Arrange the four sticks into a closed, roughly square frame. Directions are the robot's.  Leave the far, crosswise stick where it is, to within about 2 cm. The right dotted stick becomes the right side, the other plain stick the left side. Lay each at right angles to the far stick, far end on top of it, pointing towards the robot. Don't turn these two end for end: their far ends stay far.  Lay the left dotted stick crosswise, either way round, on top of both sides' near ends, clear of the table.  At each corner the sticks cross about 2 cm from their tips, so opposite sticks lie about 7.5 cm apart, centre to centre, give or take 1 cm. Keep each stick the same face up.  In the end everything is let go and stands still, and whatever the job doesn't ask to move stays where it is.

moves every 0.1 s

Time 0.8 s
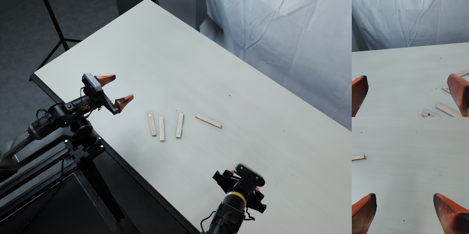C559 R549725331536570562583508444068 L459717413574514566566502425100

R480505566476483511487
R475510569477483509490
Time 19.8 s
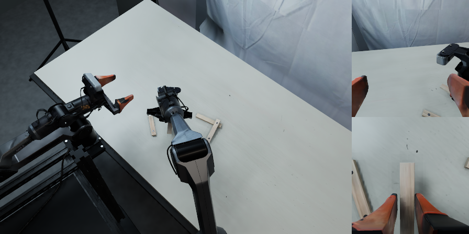C559 R498756401506595530599498487018 L459717413574514566566502425100

R583483514512534500490
R580495509510532500490
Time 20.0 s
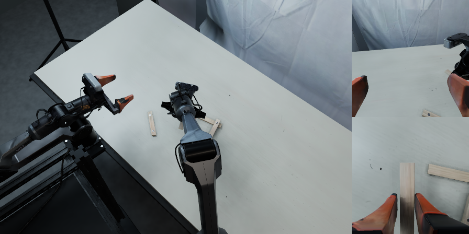C559 R511755404512593534595499468018 L459717413574514566566502425100

R554508503505521500490
R531516499501512499490
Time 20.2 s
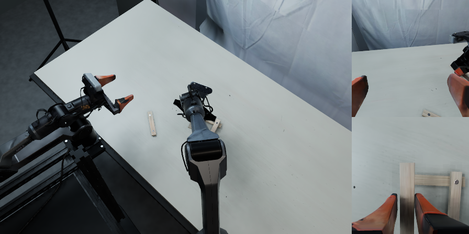C559 R520756405517592534590500456018 L459717413574514566566502425100

R513512499499504499490
R504509498
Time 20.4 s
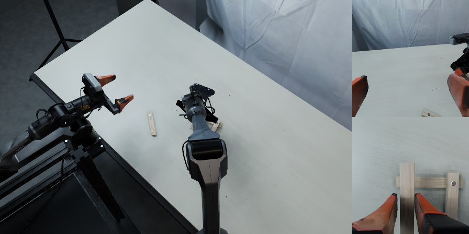C559 R521758404518593533589499454018 L459717413574514566566502425100

R502504499
hold
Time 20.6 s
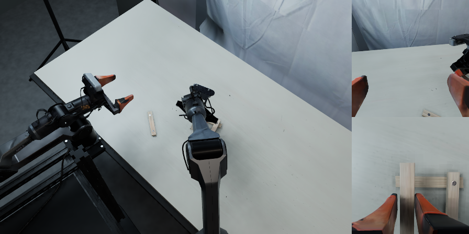C559 R521759404518593533589499454018 L459717413574514566566502425100

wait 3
R497508501499501499490 L495500506500496500500
R493515502498501499490 L490500512500491500500
